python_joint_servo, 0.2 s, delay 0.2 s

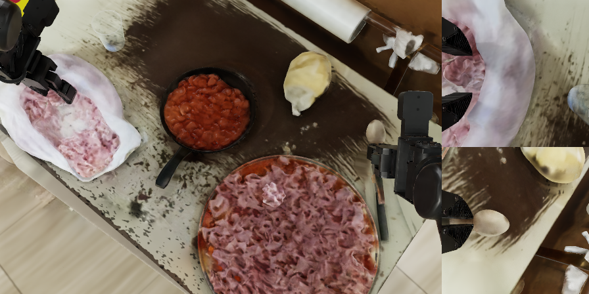R joints -74 -9 66 -46 -66 59 -8, 670 -47 54, 46 22 -86, 48 -88 4, 6. L joints 79 120 53 -47 100 61 -14, 430 619 44, 12 3 -99, 21 -98 0, 52. Camera 212 60 913, 32 19 -93, 52 -86 0
right.servo_j([-1.293, -0.157, 1.155, -0.804, -1.155, 1.024, -0.137])
right.gripper.move(0.006)
left.servo_j([1.383, 2.087, 0.923, -0.812, 1.741, 1.068, -0.248])
left.gripper.move(0.052)

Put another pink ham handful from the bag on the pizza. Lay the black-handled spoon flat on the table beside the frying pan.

right.gripper.move(0.000)
left.servo_j([1.462, 2.140, 0.914, -0.730, 1.745, 1.029, -0.302])
left.gripper.move(0.010)
